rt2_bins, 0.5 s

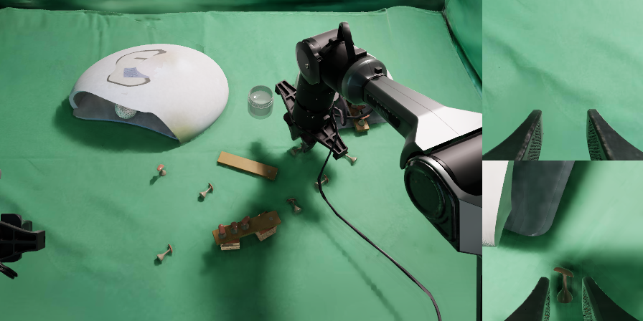R 417 -126 33, 4 2 -100, -83 -56 -4, 21. L 208 282 153, 50 -1 -86, -2 -100 0, 30. Camera -1 -13 681, 50 0 -86, -1 -100 0

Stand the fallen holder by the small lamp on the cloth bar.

0 128 128 119 128 128 128 202 128 128 128 128 128 128 179
